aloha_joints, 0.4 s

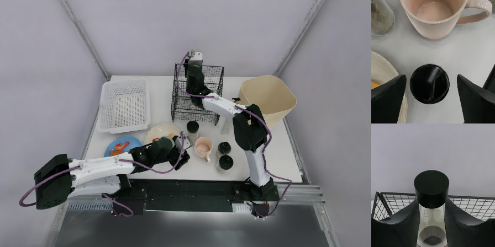R joints 38 125 100 29 39 -3, 558 -10 276, 100 -3 7, -3 -100 1, 27. L joints -61 64 26 2 0 0, 153 33 86, 40 -71 -59, -87 -49 0, 67. Camera -123 10 837, 51 2 -86, 2 -100 -1
[-1.064, 1.109, 0.455, 0.036, 0.009, 0.000, 0.77, 0.659, 2.183, 1.744, 0.509, 0.685, -0.055, 0.31]

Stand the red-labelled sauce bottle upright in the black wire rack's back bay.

[-1.064, 1.109, 0.455, 0.036, 0.009, 0.003, 0.76, 0.653, 2.220, 1.738, 0.525, 0.688, -0.047, 0.00]
